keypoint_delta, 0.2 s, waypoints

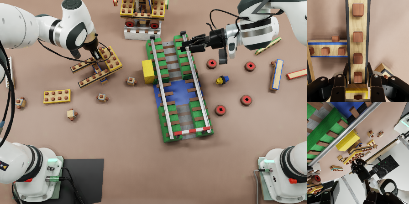R 121 816 559, -93 36 0, -22 -54 -81, 50. L -288 967 599, 1 100 -1, -50 1 86, 32. Camera 1035, -1 94 35, 100 1 0

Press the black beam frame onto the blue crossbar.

R500500500501502504499497496 L503507499512500475480501530
